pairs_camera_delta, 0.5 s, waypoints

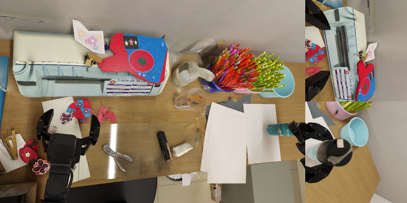R 633 114 929, 17 -53 83, 79 57 20, 58. L -236 30 633, -8 -73 67, 94 16 29, 105. Camera 842, 32 -13 -94

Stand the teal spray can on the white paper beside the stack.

R: position x=+65 y=+2 z=+22 rotation rx=-1.7 ry=+1.7 rz=+7.6 grip=-41
